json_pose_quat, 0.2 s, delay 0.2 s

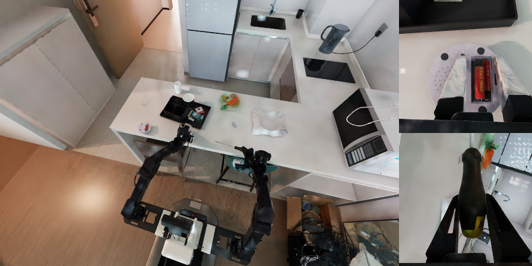R 507 -226 145, 77 45 -46, 33 33 88, 28. L 583 159 55, 85 -5 -53, -11 -99 -9, 31. Camera 26 -81 1023, 51 14 -85, 28 -96 0
{"right": {"position": [0.507, -0.226, 0.145], "rotation": [0.286, 0.378, 0.765, 0.436], "gripper": 0.028}, "left": {"position": [0.583, 0.159, 0.055], "rotation": [0.012, -0.872, 0.071, -0.484], "gripper": 0.031}}

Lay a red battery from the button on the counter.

{"right": {"position": [0.507, -0.227, 0.145], "gripper": 0.000}, "left": {"position": [0.582, 0.159, 0.048], "rotation": [0.015, -0.877, 0.072, -0.475], "gripper": 0.030}}
